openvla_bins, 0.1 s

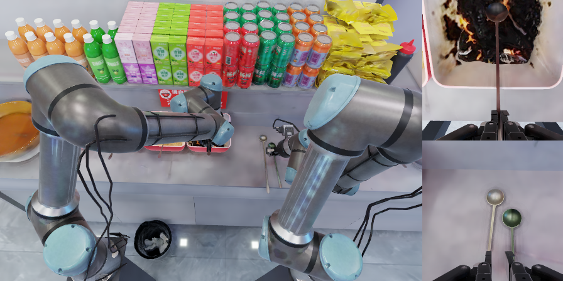R 275 58 1147, -17 21 96, 98 0 17, 20. L -9 31 1085, -3 75 67, 100 3 2, 7. Camera 1052, 3 -56 -83

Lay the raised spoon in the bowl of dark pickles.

129 129 129 128 130 128 57 128 128 128 128 128 128 0
